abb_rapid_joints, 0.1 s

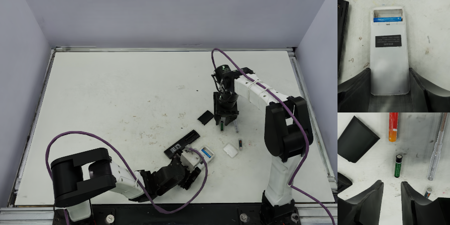R joints 17 115 87 -57 1 20, 347 -182 47, 10 2 -99, -4 -100 -3, 24. L joints -73 100 30 40 -21 -12, 170 -53 19, 58 -67 -47, -75 -66 0, 54. Camera -153 26 947, 51 0 -86, -1 -100 0
T_ROB_R: MoveAbsJ [17.4,115.1,86.9,-56.6,0.8,20.2], vmax, fine, tool0;
T_ROB_R: g_MoveTo 24.4;
T_ROB_L: MoveAbsJ [-72.8,99.8,30.0,39.9,-20.6,-12.5], vmax, fine, tool0;
T_ROB_L: g_MoveTo 53.7;

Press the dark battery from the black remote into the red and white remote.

T_ROB_R: MoveAbsJ [16.5,117.2,86.3,-54.5,1.3,22.3], vmax, fine, tool0;
T_ROB_R: g_MoveTo 25.5;
T_ROB_L: MoveAbsJ [-72.9,100.6,29.1,35.8,-19.9,-12.2], vmax, fine, tool0;
T_ROB_L: g_MoveTo 20.4;
